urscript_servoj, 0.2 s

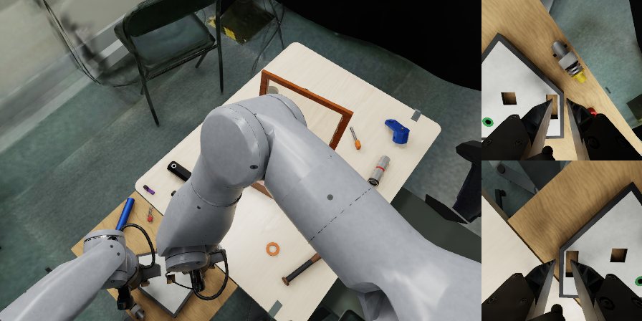R joints 2 -99 -64 -90 26 9 25, 284 -8 16, 0 -1 -100, 31 95 -1, 22. L joints 34 -49 8 -93 56 -41 -53, 331 142 18, -1 0 -100, 31 95 0, 22. Camera 91 -19 902, 41 -23 -88, -48 -88 0
servoj([0.0400, -1.7219, -1.1133, -1.5654, 0.4462, 0.1543, 0.4327]) # right
rq_move(182) # right
servoj([0.6007, -0.8506, 0.1381, -1.6209, 0.9827, -0.7208, -0.9165]) # left
rq_move(184) # left

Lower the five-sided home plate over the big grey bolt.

servoj([0.0390, -1.7205, -1.1112, -1.5676, 0.4513, 0.1607, 0.4336]) # right
rq_move(255) # right
servoj([0.6017, -0.8455, 0.1403, -1.6278, 0.9931, -0.7121, -0.9112]) # left
rq_move(255) # left
